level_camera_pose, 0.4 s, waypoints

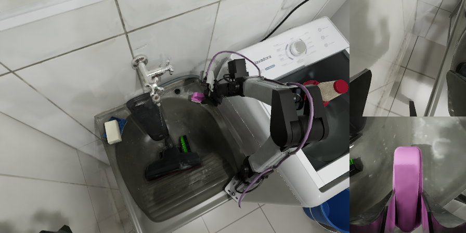R 129 737 399, -77 61 18, 22 -1 98, 27. L -265 464 -97, -60 54 59, 70 0 72, 87. Camera 781, 0 92 39, 100 0 0
R532684350423561518522499598027 L434616226440554559570500572087

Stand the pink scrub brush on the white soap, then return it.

R532689349423562516522501598000
